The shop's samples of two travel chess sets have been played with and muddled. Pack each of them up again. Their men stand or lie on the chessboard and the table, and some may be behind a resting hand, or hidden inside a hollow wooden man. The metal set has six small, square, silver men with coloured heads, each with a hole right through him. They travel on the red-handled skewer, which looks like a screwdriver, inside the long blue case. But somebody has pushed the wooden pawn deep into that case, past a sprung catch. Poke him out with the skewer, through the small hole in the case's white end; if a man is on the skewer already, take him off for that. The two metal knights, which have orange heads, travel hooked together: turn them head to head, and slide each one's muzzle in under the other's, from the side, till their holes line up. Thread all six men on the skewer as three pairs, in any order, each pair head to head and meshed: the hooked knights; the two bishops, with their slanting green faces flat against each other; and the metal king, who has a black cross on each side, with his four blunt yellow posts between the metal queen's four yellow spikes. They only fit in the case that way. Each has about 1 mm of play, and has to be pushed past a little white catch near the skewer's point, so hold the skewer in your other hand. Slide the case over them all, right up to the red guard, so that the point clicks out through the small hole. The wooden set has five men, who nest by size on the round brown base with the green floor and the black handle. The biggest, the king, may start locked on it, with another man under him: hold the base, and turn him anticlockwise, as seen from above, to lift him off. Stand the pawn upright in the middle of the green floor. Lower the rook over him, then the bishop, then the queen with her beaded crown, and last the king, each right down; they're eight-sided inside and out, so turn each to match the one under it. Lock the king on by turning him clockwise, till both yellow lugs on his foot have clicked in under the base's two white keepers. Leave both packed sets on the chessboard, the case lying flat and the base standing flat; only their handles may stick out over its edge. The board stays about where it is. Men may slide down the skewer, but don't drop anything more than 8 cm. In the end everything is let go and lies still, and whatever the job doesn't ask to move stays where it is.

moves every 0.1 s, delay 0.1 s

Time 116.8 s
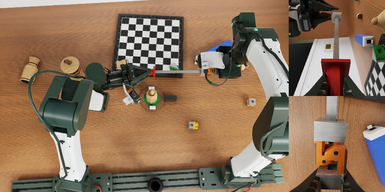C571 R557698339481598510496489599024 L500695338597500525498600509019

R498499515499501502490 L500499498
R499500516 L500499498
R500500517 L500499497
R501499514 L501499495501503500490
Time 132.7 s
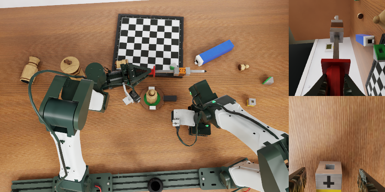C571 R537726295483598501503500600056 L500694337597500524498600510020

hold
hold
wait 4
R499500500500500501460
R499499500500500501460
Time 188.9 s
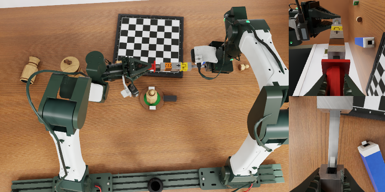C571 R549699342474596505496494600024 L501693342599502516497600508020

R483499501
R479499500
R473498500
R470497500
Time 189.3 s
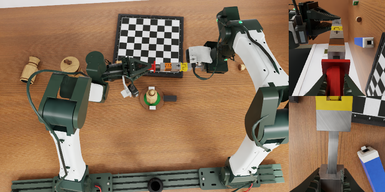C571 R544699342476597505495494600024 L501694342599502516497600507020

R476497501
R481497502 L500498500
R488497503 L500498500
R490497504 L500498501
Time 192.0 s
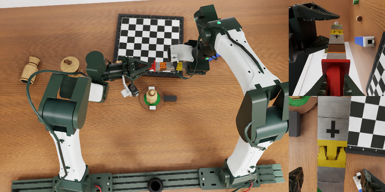C571 R531697342472596505496493600063 L501693342599502517497600508020

R507503500500501496500
R507503501500501496500
R508491501502501497500
R508479500504501499500
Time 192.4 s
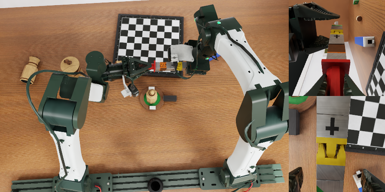C571 R532697342474596505496494600063 L501693342599502517497600508020

R510465500505501500500
R512452500505501501500
R511454503506501501500
R523469505506501500492
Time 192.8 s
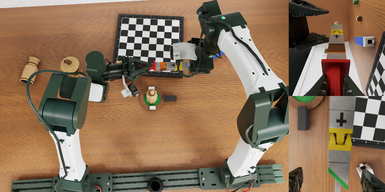C571 R534688341475597505497494600063 L501693342599502517497600508020

R535484503503501498492
R546491501500501496500
R533491503502499497500
R532496503502498496500
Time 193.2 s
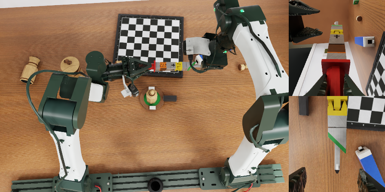C571 R545685341477597504501496600056 L501693342599502517497600508019

R535501502501499496500
R544504501500500495500
R537505501500500496500
R536507499499499496500 L505499498
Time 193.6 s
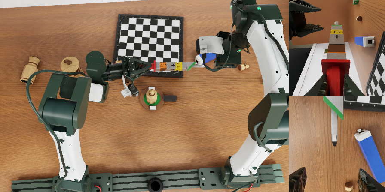C571 R556685342481598506502495600056 L501693342599502517497600508019

R538510498498499496500 L510497497
R545513497497500495500 L514496496499500500490
R536512497497499496500 L512495497
R536513496497499496500 L506496500
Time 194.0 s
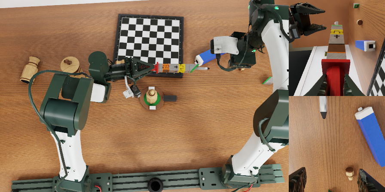C571 R568687342485599505504495600056 L504692340599502513497600508020

R538514496498499496500 L502499502499497500490
R545516496497500495500 L500500503498497500490
R535514496497499496500 L500501502498497500490
R535516497497498496500 L500501502498497500490
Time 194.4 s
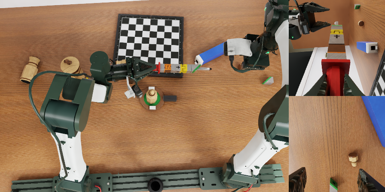C571 R580690341488599503506498600056 L505692340599502514497600509020

R538515498498499496500 L500501502498497500490
R545517499498500496500 L501499502
R536513499499499496500 L501499502
R535513501500499496500
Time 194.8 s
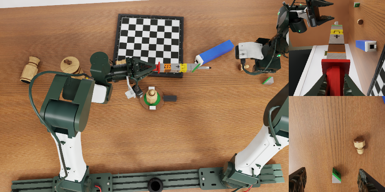C571 R591695340491600500508500600056 L505692340599502516496600507020

R538513501500499495500
R544516500499500495500
R537514499499499496500
R535515500499499496500
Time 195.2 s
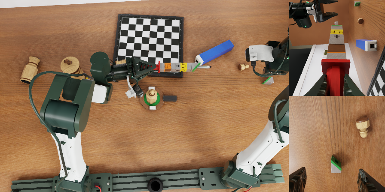C571 R602699340494600500509501600056 L505692341599502517497600507020

R536517501499499495500
R538520500499500495500
R533519498499500496500
R523519498499499497500
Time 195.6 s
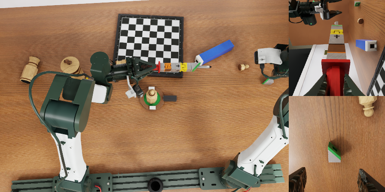C571 R612705340498600500511501599056 L505692341599502517497600507020

R515518499
R509520498
R507521494
R505521491496499501500
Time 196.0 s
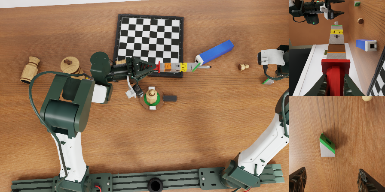C571 R615708342500600502510498600056 L505692341599502517497600507020

R505520490496500501500
R505519491497500500500
R504519491497500500500
R504519491496500501500
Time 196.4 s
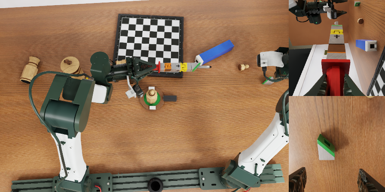C571 R616712342500600502510498600056 L505692341599502517497600507020

R503517491496500501500
R503514491497500501500
R503511491
R503509491
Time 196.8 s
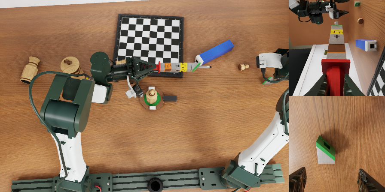C571 R616714342500600501510499599056 L505692341599502517497600507020

R503508492
R503508492
R502507493
R501505495
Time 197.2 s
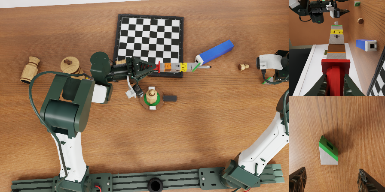C571 R617715340499600500510500600056 L505692341599502517497600507020

R500503498
hold
hold
hold
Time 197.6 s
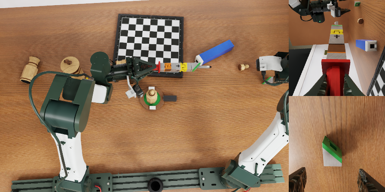C571 R617716340499600499510501600056 L505692341599502517497600507020

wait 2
R501513500
R502525500
R500531497
R499529495
R499516497
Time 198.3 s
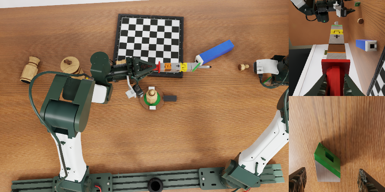C571 R617725340499600500510500600056 L505692341599502517497600507020

R500505499
hold
hold
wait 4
R501499500500500499460
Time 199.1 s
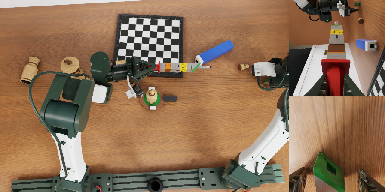C571 R617726340499600499510501600056 L505692341599502517497600507020

R501499501501500499460
R501499500500500499465
R500499500500500500477
R500499500500500500477
